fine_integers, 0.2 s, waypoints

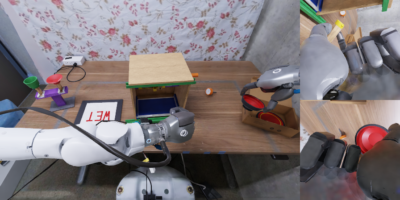R 408 -388 195, 6 -22 -97, -91 -41 4, 82, tips -70 -118 229, -70 -222 228, -20 -142 134, -1 -145 130, 17 -145 120. L 345 -73 169, 91 -7 -41, 5 -96 28, 14, tips -71 155 213, -73 180 215, -35 150 115, -16 152 116, 7 157 113. Camera 42 28 609, 68 1 -74, 0 -100 -1
40802,-38826,19545,25052,-16102,2495,8234,-7008,-11846,22868,-7017,-22158,22831,-2048,-14154,13356,-93,-14513,13019,1725,-14550,11953,34462,-7311,16878,24518,2889,15707,1429,-7139,15531,21311,-7342,18008,21476,-3535,14958,11504,-1565,15153,11570,740,15706,11305

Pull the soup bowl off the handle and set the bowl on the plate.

41402,-41633,18547,24495,-16500,2744,3908,-7016,-11825,22863,-7016,-22158,22831,-2048,-14155,13356,-93,-14513,13019,1725,-14550,11953,34566,-7126,16507,24652,3985,15015,0,-7136,15521,21317,-7346,18017,21479,-3536,14959,11502,-1565,15153,11570,740,15707,11305
